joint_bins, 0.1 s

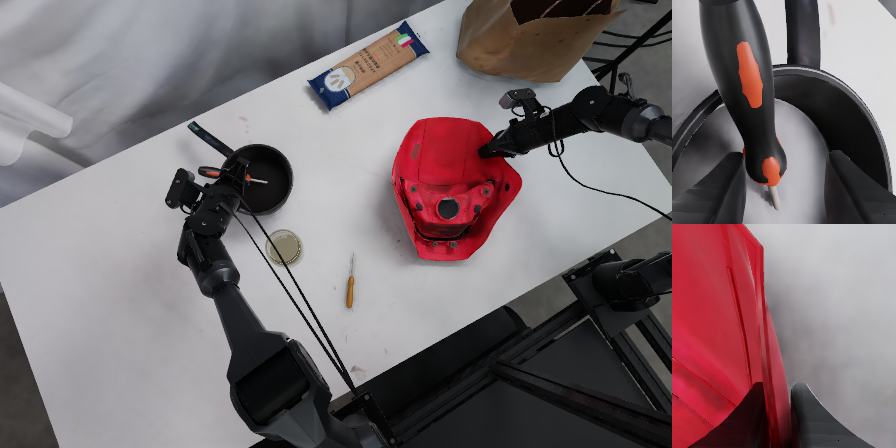R joints -5 105 -54 48 41 -32, 356 -222 71, 25 46 -85, -8 -87 -49, 8. L joints 4 124 -91 -45 36 8, 543 274 113, 57 -35 -75, 31 -75 58, 33. Camera 233 214 896, 17 -9 -98, -49 -87 0

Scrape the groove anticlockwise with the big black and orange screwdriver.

128 128 128 128 128 128 0 129 120 128 133 135 120 84
